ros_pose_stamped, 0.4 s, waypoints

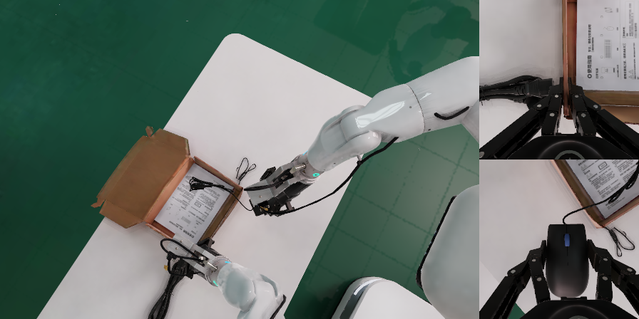R 474 -85 131, 21 31 -93, 83 -55 0, 57. L 583 132 38, 49 2 -87, 4 -100 0, 6. Camera 416 120 1191, 16 -24 -96, -83 -55 0
right_pose: {position: {x: 0.4738, y: -0.0851, z: 0.1306}, orientation: {x: -0.865, y: -0.465, z: -0.168, w: 0.088}}
right_gripper: {position: 0.0567}
left_pose: {position: {x: 0.5832, y: 0.1318, z: 0.0379}, orientation: {x: -0.967, y: -0.019, z: -0.253, w: 0.003}}
left_gripper: {position: 0.0062}

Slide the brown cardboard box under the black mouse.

right_pose: {position: {x: 0.4736, y: -0.0850, z: 0.1307}, orientation: {x: -0.865, y: -0.464, z: -0.168, w: 0.088}}
right_gripper: {position: 0.0158}
left_pose: {position: {x: 0.5424, y: 0.1310, z: 0.0377}, orientation: {x: -0.976, y: -0.018, z: -0.216, w: 0.004}}
left_gripper: {position: 0.0000}
